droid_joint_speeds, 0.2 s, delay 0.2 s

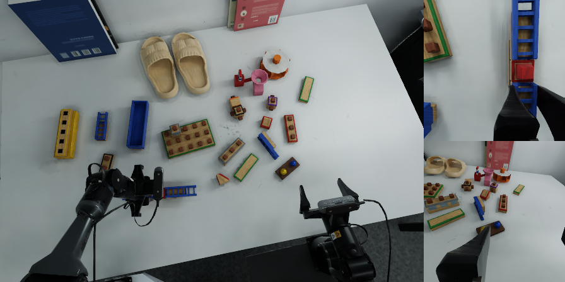R joints -1 0 2 -4 23 -1, 172 -310 122, 92 -7 -38, -3 -99 11, 100. L joints -14 95 -51 -20 50 97, 258 172 45, -4 -25 -97, -98 18 0, 31. Camera 118 13 930, 29 -6 -96, -19 -98 0

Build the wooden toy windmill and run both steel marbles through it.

[0.00, 0.00, 0.00, 0.00, 0.00, 0.00, 0.00, 0.00, -0.12, -0.03, -0.08, -0.03, 0.00, 0.82]
